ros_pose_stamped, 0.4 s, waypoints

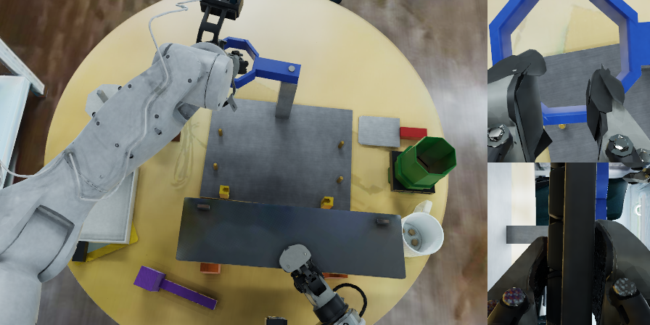R 306 -52 137, 70 71 0, 0 0 100, 22. L 650 119 253, 65 -7 -75, -12 -99 -1, 21. Camera 221 22 918, 31 5 -95, 16 -99 0
right_pose: {position: {x: 0.3061, y: -0.0520, z: 0.1369}, orientation: {x: 0.270, y: 0.655, z: 0.653, w: 0.268}}
right_gripper: {position: 0.0216}
left_pose: {position: {x: 0.6500, y: 0.1189, z: 0.2530}, orientation: {x: 0.935, y: -0.057, z: 0.350, w: 0.018}}
left_gripper: {position: 0.0211}

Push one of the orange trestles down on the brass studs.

right_pose: {position: {x: 0.3157, y: -0.1215, z: 0.1524}, orientation: {x: 0.285, y: 0.651, z: 0.644, w: 0.286}}
right_gripper: {position: 0.0000}
left_pose: {position: {x: 0.5642, y: 0.1157, z: 0.2270}, orientation: {x: 0.924, y: -0.037, z: 0.381, w: 0.008}}
left_gripper: {position: 0.0465}
